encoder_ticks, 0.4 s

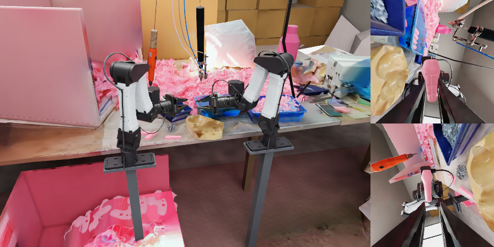R joints 33 88 13 67 -44 99, 212 -36 139, 23 97 -10, -28 -4 -96, 28. L joints -35 94 15 74 35 -100, 237 26 141, 34 -94 -6, 22 2 97, 24. Camera -950 274 727, 85 -18 -50, -20 -98 0
2419,3048,2198,2805,1552,3178,28,1652,3121,2224,2892,2447,912,24

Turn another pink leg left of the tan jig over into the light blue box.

2420,3035,2194,2836,1543,3172,27,1648,3115,2223,2892,2444,911,0
